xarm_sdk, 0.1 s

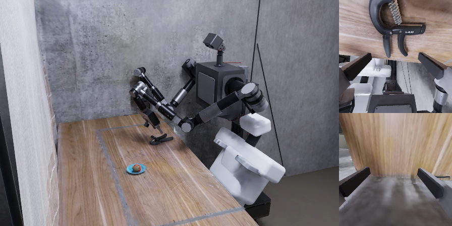R 392 -427 57, -1 0 -100, 100 1 -1, 82. L 439 59 82, -51 -8 -86, 18 -98 -2, 82. Camera 951 1677 809, -32 -88 -34, -94 34 0
right.set_servo_cartesian([392.4, -426.8, 56.8, -179.2, 0.0, 90.6])
right.set_gripper_position(849)
left.set_servo_cartesian([438.8, 59.3, 82.4, -178.8, 30.7, 11.0])
left.set_gripper_position(850)

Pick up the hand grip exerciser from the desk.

left.set_servo_cartesian([433.6, 61.4, 67.8, -178.6, 30.7, 11.1])
left.set_gripper_position(841)
